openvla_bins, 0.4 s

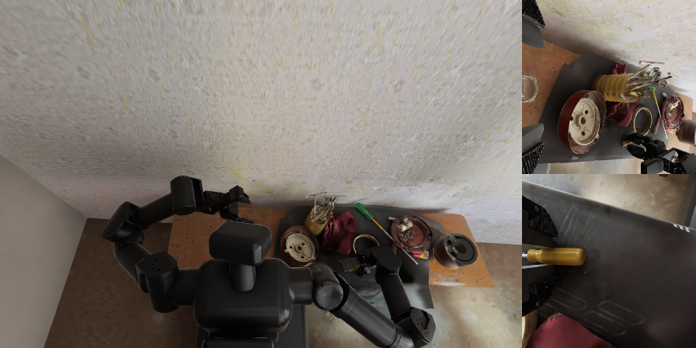R 460 450 1340, 1 51 86, -26 -83 49, 20. L -32 162 1171, 70 25 67, 18 85 -50, 82. Camera 1398, 0 -51 -86

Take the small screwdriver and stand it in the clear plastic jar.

114 108 98 129 118 138 0 128 128 128 128 128 128 255
